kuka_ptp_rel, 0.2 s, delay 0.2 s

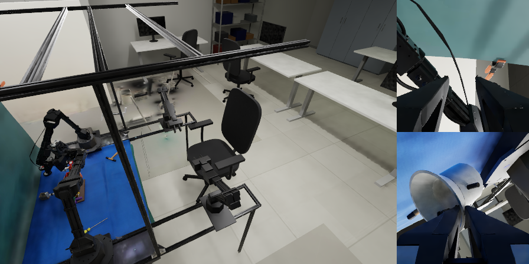R joints -40 20 25 14 96 48, 96 -272 91, -68 -43 -59, 14 -87 48, 2. L joints -6 28 -16 -80 -69 -24, 122 -130 347, 82 -57 5, 5 15 99, 23. Camera -346 1033 1182, -32 -70 -63, -91 42 0

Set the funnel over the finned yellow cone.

R: PTP_REL {A1 -1.07, A2 -2.30, A3 -2.26, A4 0.54, A5 2.41, A6 -1.16}
R: GRIP(0.0)
L: PTP_REL {A1 3.86, A2 -4.51, A3 4.86, A4 3.20, A5 8.33, A6 -0.02}
L: GRIP(28.5)
